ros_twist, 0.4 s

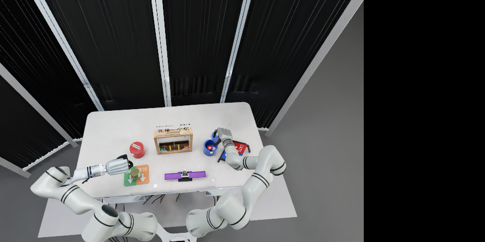R 473 -268 101, 8 64 -76, 99 -13 -1, 35, tips -17 94 113, -33 124 135, -29 87 77, -41 86 60, -60 81 54. L 346 249 164, 52 -10 -85, -20 -98 0, 19, tips 15 96 108, 41 112 136, 36 84 80, 49 85 63, 64 81 53. Camera -121 -46 1233, 55 -2 -83, -6 -100 -1

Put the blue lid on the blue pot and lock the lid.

right_twist: {linear: {x: 0.074, y: -0.063, z: 0.011}, angular: {x: 0.17, y: -0.02, z: -0.67}}
right_gripper: {position: 0.032}
right_thumb: {thumb_x: 0.000, thumb_y: 0.000, thumb_z: 0.000}
right_index: {index_x: 0.000, index_y: 0.000, index_z: 0.000}
right_middle: {middle_x: 0.000, middle_y: 0.000, middle_z: 0.000}
right_ring: {ring_x: 0.000, ring_y: 0.000, ring_z: 0.000}
right_little: {little_x: 0.000, little_y: 0.000, little_z: 0.000}
left_twist: {linear: {x: 0.000, y: 0.000, z: 0.000}, angular: {x: 0.00, y: 0.00, z: 0.00}}
left_gripper: {position: 0.024}
left_thumb: {thumb_x: 0.000, thumb_y: 0.000, thumb_z: 0.000}
left_index: {index_x: 0.000, index_y: 0.000, index_z: 0.000}
left_middle: {middle_x: 0.000, middle_y: 0.000, middle_z: 0.000}
left_ring: {ring_x: 0.000, ring_y: 0.000, ring_z: 0.000}
left_little: {little_x: 0.000, little_y: 0.000, little_z: 0.000}
